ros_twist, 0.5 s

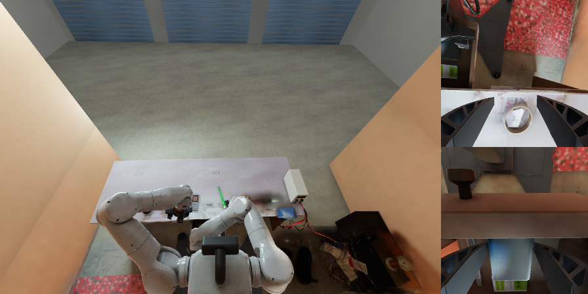R 206 120 -55, 18 1 -98, -2 100 1, 57. L 278 257 159, -12 30 -95, -17 93 32, 64. Camera -43 8 1246, 62 -1 -78, 0 -100 1

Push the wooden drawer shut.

right_twist: {linear: {x: -0.002, y: 0.003, z: 0.059}, angular: {x: 0.00, y: 0.00, z: -0.01}}
right_gripper: {position: 0.058}
left_twist: {linear: {x: 0.000, y: 0.000, z: 0.000}, angular: {x: 0.00, y: 0.00, z: 0.00}}
left_gripper: {position: 0.064}
